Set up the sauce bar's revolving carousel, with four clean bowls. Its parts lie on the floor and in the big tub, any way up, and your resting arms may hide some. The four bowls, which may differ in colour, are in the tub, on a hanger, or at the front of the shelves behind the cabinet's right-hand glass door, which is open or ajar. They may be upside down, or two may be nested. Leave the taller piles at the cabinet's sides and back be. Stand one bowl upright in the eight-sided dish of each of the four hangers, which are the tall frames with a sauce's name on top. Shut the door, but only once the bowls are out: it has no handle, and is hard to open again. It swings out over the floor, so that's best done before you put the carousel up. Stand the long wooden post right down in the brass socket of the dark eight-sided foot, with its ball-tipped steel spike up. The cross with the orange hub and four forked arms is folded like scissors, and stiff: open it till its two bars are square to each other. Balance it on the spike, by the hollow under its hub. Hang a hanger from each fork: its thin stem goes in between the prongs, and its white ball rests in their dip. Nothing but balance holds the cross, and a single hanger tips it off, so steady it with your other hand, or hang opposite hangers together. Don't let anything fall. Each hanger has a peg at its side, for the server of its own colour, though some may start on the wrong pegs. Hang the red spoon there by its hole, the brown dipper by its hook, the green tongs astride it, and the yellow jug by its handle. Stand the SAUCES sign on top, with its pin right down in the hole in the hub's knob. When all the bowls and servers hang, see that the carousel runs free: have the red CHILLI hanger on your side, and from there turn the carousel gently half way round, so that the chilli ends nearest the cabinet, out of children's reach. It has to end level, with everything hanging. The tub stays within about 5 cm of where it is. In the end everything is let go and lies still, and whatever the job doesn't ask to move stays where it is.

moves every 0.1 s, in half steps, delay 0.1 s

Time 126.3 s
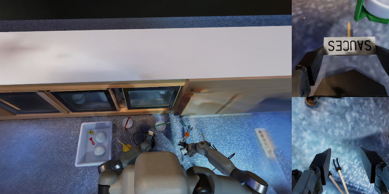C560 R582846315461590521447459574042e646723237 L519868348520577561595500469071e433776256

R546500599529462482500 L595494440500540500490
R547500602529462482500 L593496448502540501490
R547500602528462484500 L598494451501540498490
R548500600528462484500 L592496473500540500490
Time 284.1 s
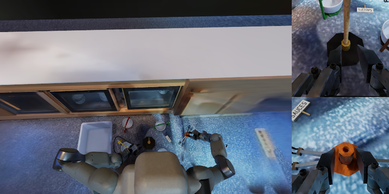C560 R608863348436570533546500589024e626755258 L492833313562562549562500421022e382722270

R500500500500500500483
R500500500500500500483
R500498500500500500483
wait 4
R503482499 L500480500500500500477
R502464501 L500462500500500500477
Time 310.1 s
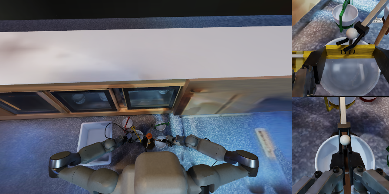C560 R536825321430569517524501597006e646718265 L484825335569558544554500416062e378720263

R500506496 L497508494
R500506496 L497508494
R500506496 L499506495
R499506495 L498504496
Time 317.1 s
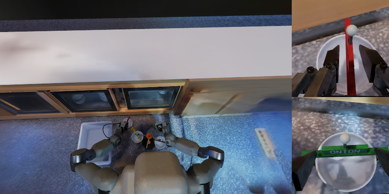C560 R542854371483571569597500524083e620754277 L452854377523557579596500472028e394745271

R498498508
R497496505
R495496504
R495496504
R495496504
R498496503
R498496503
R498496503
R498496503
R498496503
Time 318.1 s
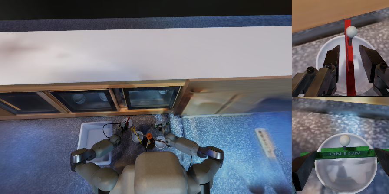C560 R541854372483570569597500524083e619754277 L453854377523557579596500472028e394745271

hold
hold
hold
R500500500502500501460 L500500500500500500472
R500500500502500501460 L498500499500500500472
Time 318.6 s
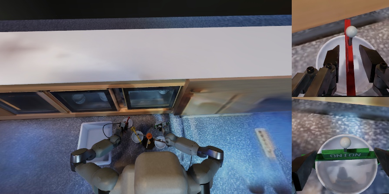C560 R541854372483570569597500524078e619754277 L453854377523557579596500472023e394745271

R501502498500500500460 L498500499500500500482
R502504497498500499460 L500500500500500500495
R502504497498500499460 L500500500500500500495
R502506497498500499460 L498500499500500500495
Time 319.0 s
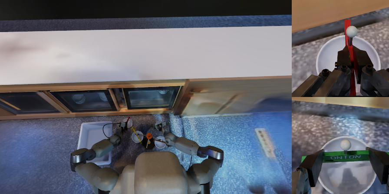C560 R541853372482570570597500524062e619754277 L453854377523557579596500472006e394744271

R503506495
R503504495
R502504497
R502506497
R502506497
R502504497
R502504497
R502506497
R502506497
R502504497
R502504497
R502506497
R502506497
R502504497
R502504497
R502506497
R502506497
R503504495
R502504497
R502506497
R502506497
R502504497
R502504497
R502506497
R502506497
R502488497 L500482496
R502470497 L500466493
R497454501502494501490 L502456480500506500494
R490444506503488502490 L507454472501508498494
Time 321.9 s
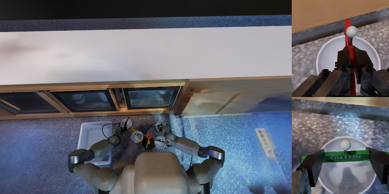C560 R541852371483571568597500524062e621753277 L451851375522558578596501472006e392743269

R482450503503474499490 L504466445501512498494
R474458501502462501490 L508476423501518498494
R472464500502456501490 L498486400498512499494
R475466499501452498490 L491484393498506499494e466466439
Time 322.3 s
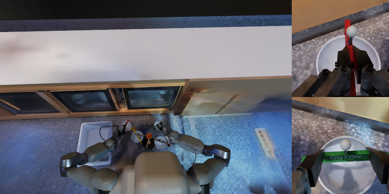C560 R536842370467570563589501546062e627745279 L450844363529557577593501464006e384734262

R472466500501452498490 L493482389e470466436
R476464505503452499490 L488480393499498497494
R476466502503452499490 L488478393
R479468504503452499490e498476527 L491480384
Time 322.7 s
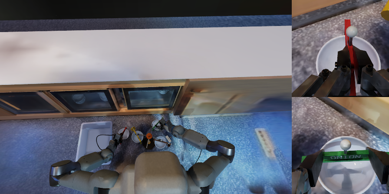C560 R529837368448570549569501572062e630738283 L447841344530557576593501463006e379727252

R476466505503452499490e491482532 L505482380497504498494
R474464508502454501490 L517482383498508499494
R470462508502452501490 L544478389498516499494
R473466507503452499490 L555482393497522498494e492476470
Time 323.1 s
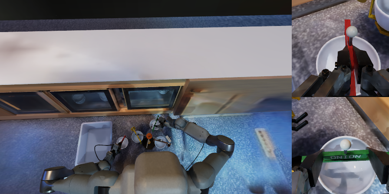C560 R523830366433570523534501594062e628733291 L447836319533557575591501459006e375718244

R476470509503456499490 L571478410498526499494e496486475
R477472507503462499490 L575480423498526499494
R486480508503472499490 L586478432499528497494
R489486507502482501490 L592480429499532497494
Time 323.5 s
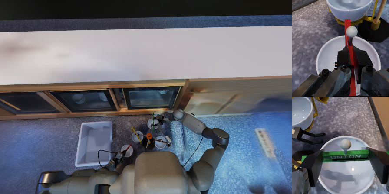C560 R517824365429570502504501600062e622730300 L461832301547558567582501442006e374715240

R496494507500492500490 L597480434498532499494
R500498504 L602476441499530497494
R500498504 L607470468500526496494
L606470490499524497494
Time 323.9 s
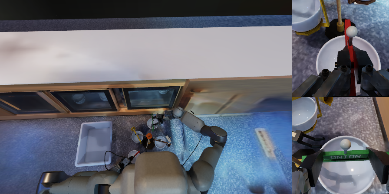C560 R517823366429570498498501600062e619729303 L480828288560558555567501426006e374717240

R498496503 L596468510502520497494
R497496501 L587468521503516495494e512540503
R497498501 L564476517502512497494e512534500
L547480514501508498494
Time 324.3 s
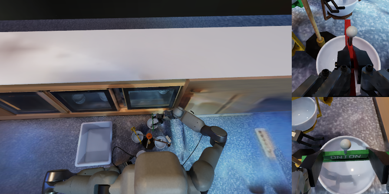C560 R517823366429570498498501600062e619729303 L497824288567558546556500417006e376723242

L526490506
L514490508
L505496503
L505496503
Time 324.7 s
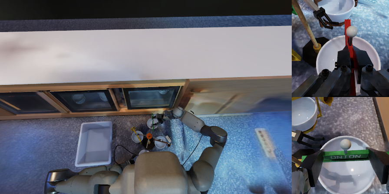C560 R517823366429570498498501600062e619729303 L501823289569558544554500416006e377725242

L505496503
L505496503
L505496503
L503498502
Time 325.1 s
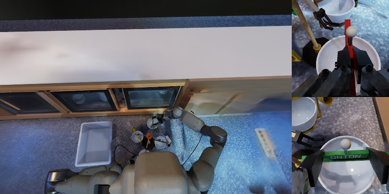C560 R517823366429570498498501600062e619729303 L501822290569558544554500416006e377726243

hold
hold
hold
R495498485501488498490 L504502514
R491498472500476496490 L508506530501500498494
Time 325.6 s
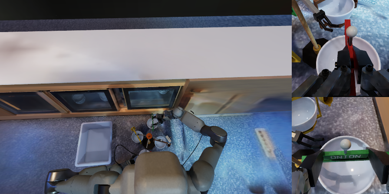C560 R516823365429570497496500600062e619729304 L502822290569558544554500416006e377726243

R491498472500480496490 L506506534
R495498481502488497490 L501506526
R498500480501494498490 L501504519
R497498482 L501502519
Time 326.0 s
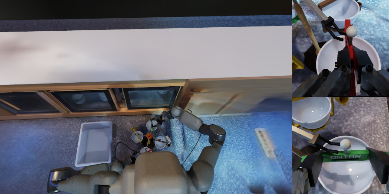C560 R514823360431572489484500599062e617728306 L503823295570557544554499416006e378728244

R500502484 L501504519
R501506482 L500508516
R502506485 L499508509
R503508490 L498510508
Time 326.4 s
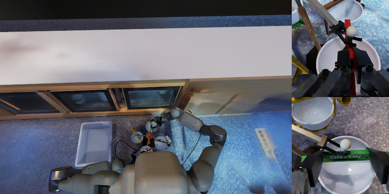C560 R513823357431572489483500599062e618728305 L504823298570557544554500416006e379730245

R503512490 L499512509
R503510490 L498508508
R504512493 L497510505
R504512498 L498512503
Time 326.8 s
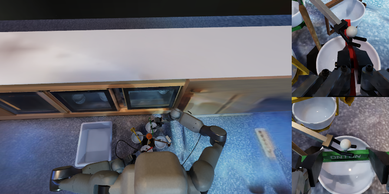C560 R513824355431572489483500599062e619729304 L504825299570557544554500416006e379731246

R504510498 L498510503
R502506497 L497504501
R503504499
R503504499
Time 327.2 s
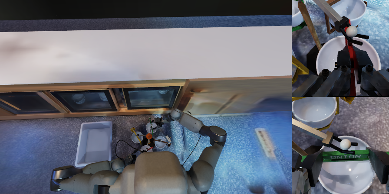C560 R514825355431572489484500599062e618729304 L504826300569557544554500416006e380731246

hold
hold
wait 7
R498500499498500499518 L500502500500500500518
R500500500498500499518 L500502500500500500518
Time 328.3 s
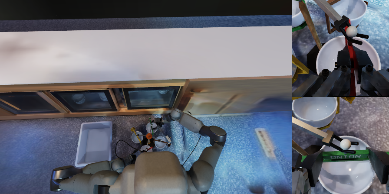C560 R514826355432572489484500599062e618729304 L504826300569557544554500416007e380731246

R499498502500500500516 L500502500500500500515
R502500504500500500505 L500502500500500500505
R502500504
R502500504
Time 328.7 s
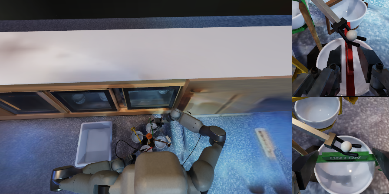C560 R513826355431572488483501599078e618729304 L504825300570556544554500416023e380731246

hold
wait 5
R515486502 L482486487
R527472504 L465472477
R541458510 L455464469
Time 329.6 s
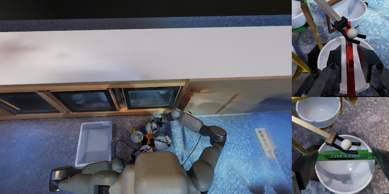C560 R515824355432572487483501599078e619728304 L501824299569556545554500416023e378728245

R543450509 L461460468
R549462499502510501500 L470440476
R550478485502518501500 L482420483
R556502459500528500500 L498442492
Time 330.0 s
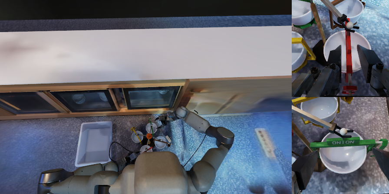C560 R523816357431572490486500599078e626723300 L494817294569557544554500416023e374716242

R559514442499536502500 L504476500
R571516421497540501500 L502494504
R578512414499544502500 L501496503
R578506414499542502500 L501496503
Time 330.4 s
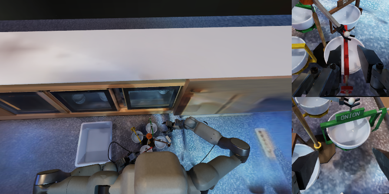C560 R540818347431572513517499599078e641717279 L493810293569557544554500416023e373711240

R575504412496536502500 L501496503
R572502417498536503500 L501496503
R576504417499538502500 L501496503
R572516417497538501500 L501496503
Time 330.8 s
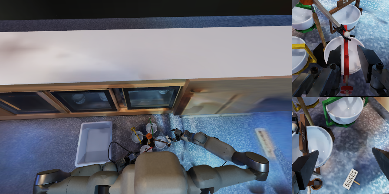C560 R557818333437570533545498589078e650706259 L493810293569557544554500416023e373711240

R567528421496538502500
R555550433496534502500
R550568441496532500500
R535584456496528500500
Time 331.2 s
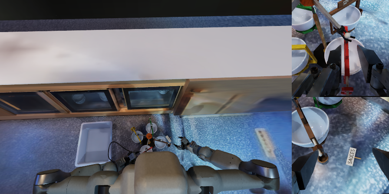C560 R571824321447569549567499574078e651699251 L493810293570557544554500416023e373711240

R527594462496524500500
R522604471497524501500
R521610475497524501500
R510604487497518498500e477588512
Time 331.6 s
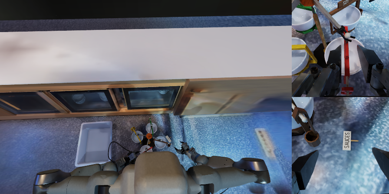C560 R575842317457569558580500560078e649711256 L493810293570557544554500416023e373711240

R502594504498512499500e475584506
R488576528500508500500
R481568540
R481548540
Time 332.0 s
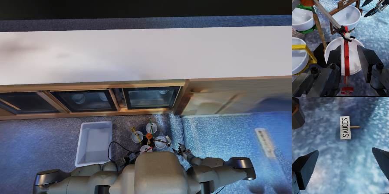C560 R573860319461570560585501553078e644727260 L493810293570557544554500416023e373711240

R488534532
R499516518
R500506507
hold
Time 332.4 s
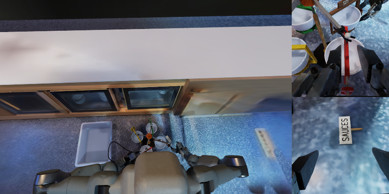C560 R571866324461570560585501553078e641733263 L493810293570557544554500416023e373711240

hold
hold
hold
R490516517500500500461
R483530529500500500461
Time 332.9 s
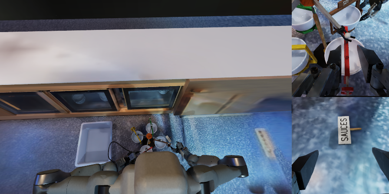C560 R571867324461570560585501553073e640734263 L493810293570557544554500416023e373711240

R483526529501500498472
R493522524501500498491
R492520521
R493516519
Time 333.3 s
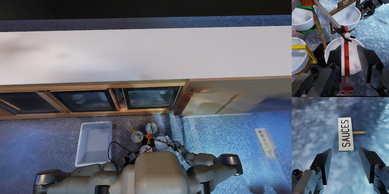C560 R568872329461570560585501553041e636739265 L493810293570557544554500416023e373711240

R494514515
R496512511
R497512510
R497510510
